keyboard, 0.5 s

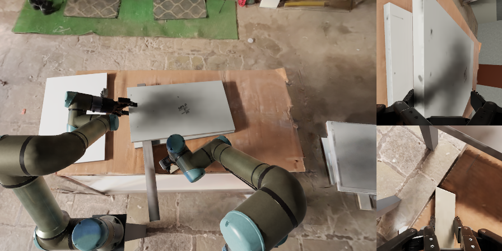R -37 1161 304, 0 100 0, -57 0 82, 31. L -273 1069 572, 83 54 14, 54 -84 9, 88. Camera 1176, 1 91 41, 100 -1 0

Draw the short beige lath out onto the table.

R> r1 z19 L> x1
